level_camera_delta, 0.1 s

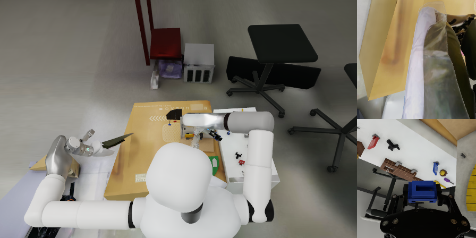R 202 1080 619, 53 83 17, -58 20 79, 43. L -406 1137 527, 47 86 21, 83 -51 23, 70. Camera 1250, -1 83 56, 100 1 0

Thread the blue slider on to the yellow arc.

R492491511498483500457 L500500500500500500500
